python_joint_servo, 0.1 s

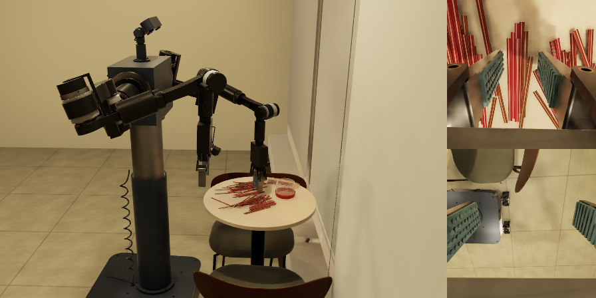R joints 18 7 -111 99 108 27, 313 -435 284, -4 -1 -100, 3 -100 1, 84. L joints 14 98 -33 99 -80 110, 482 84 32, 0 -1 -100, 47 -88 1, 36. Camera 521 -1775 891, -10 93 -34, 99 11 0
right.servo_j([0.312, 0.121, -1.931, 1.727, 1.883, 0.473])
right.gripper.move(0.084)
left.servo_j([0.241, 1.707, -0.584, 1.723, -1.389, 1.916])
left.gripper.move(0.036)

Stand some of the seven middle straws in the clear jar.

left.servo_j([0.261, 1.732, -0.534, 1.732, -1.370, 1.938])
left.gripper.move(0.035)
